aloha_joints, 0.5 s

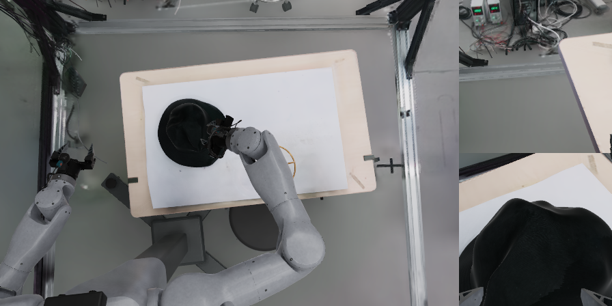R joints -42 -18 19 -88 47 14 42, 444 -250 242, 34 59 -73, 86 -50 -1, 49. L joints 96 -47 -63 -107 -48 24 25, 454 205 175, 80 -11 -59, -15 -99 -3, 83. Camera 257 -310 1391, 9 -1 -100, -11 -99 0
[1.678, -0.813, -1.101, -1.876, -0.829, 0.421, 0.431, 1.00, -0.737, -0.309, 0.333, -1.532, 0.825, 0.241, 0.732, 0.59]

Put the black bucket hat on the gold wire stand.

[1.678, -0.813, -1.101, -1.876, -0.829, 0.421, 0.431, 1.00, -0.689, -0.462, 0.312, -1.313, 0.735, 0.106, 0.887, 0.52]
